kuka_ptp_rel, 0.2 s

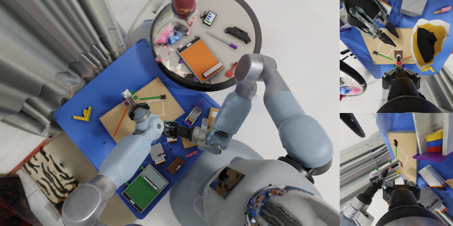R joints -5 61 -105 98 -153 17 -72, 409 6 91, 85 49 -21, -41 34 -85, 39. L joints -27 -69 91 -95 47 0 51, 531 -3 112, 51 -11 -86, 21 98 0, 6. Camera 267 52 1304, 10 -11 -99, -73 -69 0

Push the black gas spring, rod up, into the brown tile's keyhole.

L: PTP_REL {A1 0.15, A2 -0.20, A3 0.08, A4 0.27, A5 -0.01, A6 0.00, A7 -0.07}
L: GRIP(0.0)
